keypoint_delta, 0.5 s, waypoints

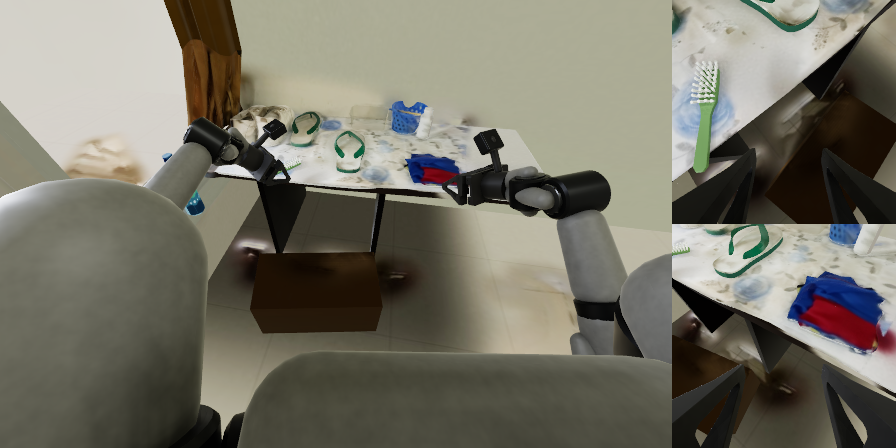R 290 376 497, -34 53 77, 91 0 41, 65. L -150 407 579, 50 75 44, 64 1 -76, 54. Base. Camera 482, 0 72 69, 100 0 0

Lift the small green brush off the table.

R500500500496501499504500502 L500500500503500497497500503 B525501513
